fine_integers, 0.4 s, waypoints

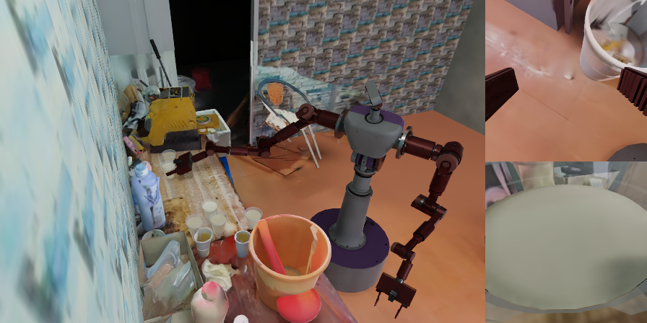R 675 -995 54, 62 -66 -42, -73 -68 -1, 73. L 522 394 -263, 58 -1 -81, -1 -100 1, 92. Base. Head -55 40. Camera 1664 388 1240, -65 -51 -56, -62 78 0
67489,-99487,5365,21471,-9374,13715,7275,52229,39360,-26319,29784,-126,9621,9200,0,0,0,-9636,7006

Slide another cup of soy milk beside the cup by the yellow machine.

67491,-99484,5364,21472,-9375,13716,9200,52244,39354,-26308,29792,-129,9617,9200,-5,-1,-7,-9626,6992
